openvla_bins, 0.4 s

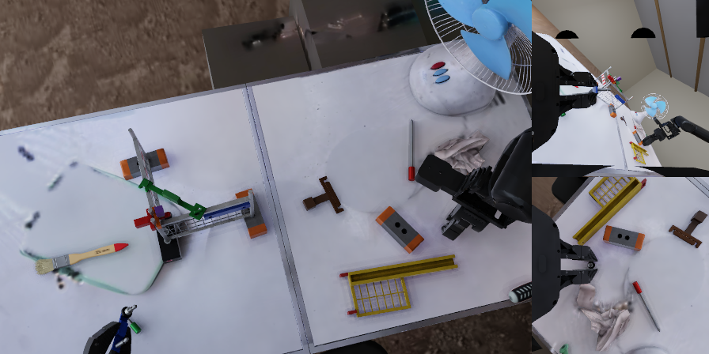R 378 97 1132, 0 33 94, 54 -80 28, 19. L -251 263 946, 37 -84 40, 72 54 44, 14. Camera 1112, 0 -34 -94

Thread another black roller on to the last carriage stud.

127 125 117 127 128 128 0 148 118 132 122 133 132 0
